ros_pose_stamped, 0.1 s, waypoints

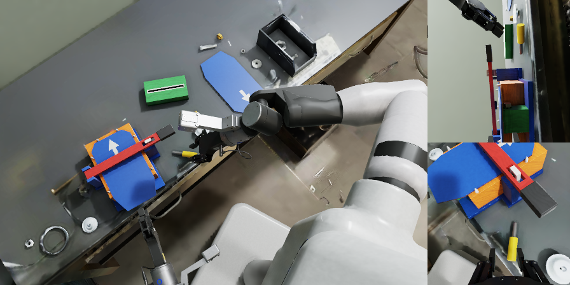R 376 -188 66, 51 38 -77, 45 -88 -14, 31. L 403 24 66, 78 -62 0, 0 1 -100, 29. Camera 193 22 965, 16 -28 -95, -87 -49 0
right_pose: {position: {x: 0.3762, y: -0.1878, z: 0.0657}, orientation: {x: -0.921, y: -0.196, z: -0.307, w: 0.142}}
right_gripper: {position: 0.0311}
left_pose: {position: {x: 0.4035, y: 0.0241, z: 0.0662}, orientation: {x: -0.307, y: 0.639, z: -0.635, w: 0.308}}
left_gripper: {position: 0.0287}

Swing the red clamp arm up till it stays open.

right_pose: {position: {x: 0.3988, y: -0.2028, z: 0.1109}, orientation: {x: -0.905, y: -0.294, z: -0.264, w: 0.159}}
right_gripper: {position: 0.0317}
left_pose: {position: {x: 0.4031, y: 0.0237, z: 0.0663}, orientation: {x: -0.306, y: 0.639, z: -0.635, w: 0.308}}
left_gripper: {position: 0.0300}
